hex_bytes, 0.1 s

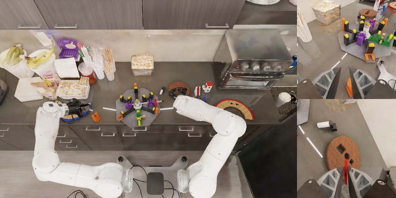R 205 1101 703, 4 68 73, 50 -65 58, 4. L -393 1058 583, 61 62 49, 62 2 -79, 14. Camera 1234, 0 86 51, 100 1 0

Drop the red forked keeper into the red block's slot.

8647977F57F88358DAFFF800800800800800800D03
